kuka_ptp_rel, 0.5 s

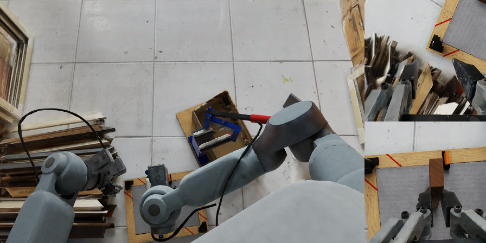R joints -25 71 -66 90 115 20 75, 316 -26 69, 26 -12 -96, -38 -92 1, 12. L joints 34 -59 26 -80 19 33 61, 408 81 95, 1 -28 -96, -100 -2 0, 45. Camera 105 27 1190, 32 -18 -93, -50 -87 0

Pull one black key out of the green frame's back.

R: PTP_REL {A1 -0.04, A2 -0.04, A3 -0.02, A4 -0.09, A5 0.00, A6 -0.03, A7 -0.14}
R: GRIP(0.0)
L: PTP_REL {A1 0.26, A2 -0.38, A3 -0.23, A4 0.17, A5 0.47, A6 0.05, A7 0.08}
L: GRIP(44.1)
